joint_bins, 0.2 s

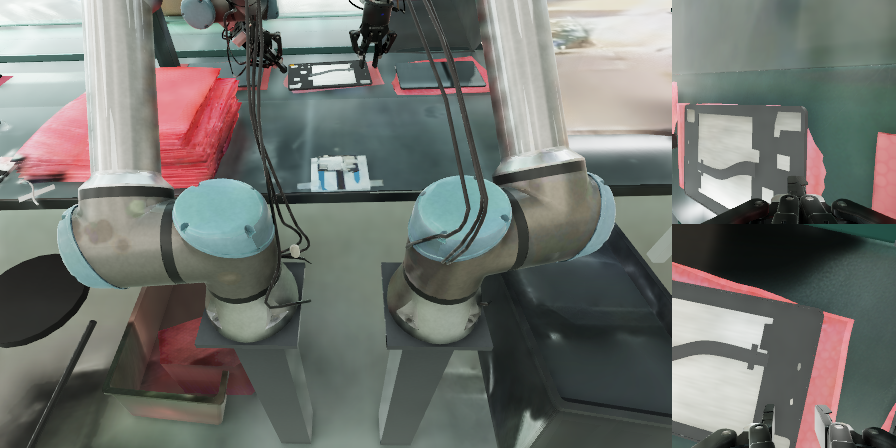R joints -77 -137 -65 -69 98 -185, 774 -70 46, -4 13 -99, 31 -94 -14, 36. L joints 95 -42 72 -121 -128 -2, 758 181 43, 6 -61 -79, -9 78 -61, 0. Camera -343 -10 565, 68 3 -74, 2 -100 -2

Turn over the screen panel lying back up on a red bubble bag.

128 128 128 128 128 128 105 128 128 128 128 128 128 0
